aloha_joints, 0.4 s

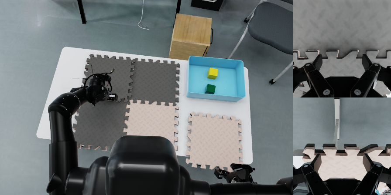R joints 65 -81 -65 112 -86 -30 -12, 135 -439 37, 43 -1 -90, 1 100 0, 85. L joints -91 15 50 -57 14 -31 18, 449 245 44, 17 0 -99, -2 100 0, 84. Camera 31 -15 1219, 36 2 -93, 11 -99 2
[-1.595, 0.257, 0.865, -0.997, 0.247, -0.539, 0.308, 0.95, 1.128, -1.420, -1.143, 1.951, -1.501, -0.520, -0.216, 0.96]

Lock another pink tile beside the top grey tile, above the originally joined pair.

[-1.654, 0.299, 0.866, -1.077, 0.239, -0.533, 0.329, 0.96, 1.128, -1.420, -1.143, 1.951, -1.501, -0.520, -0.216, 0.96]
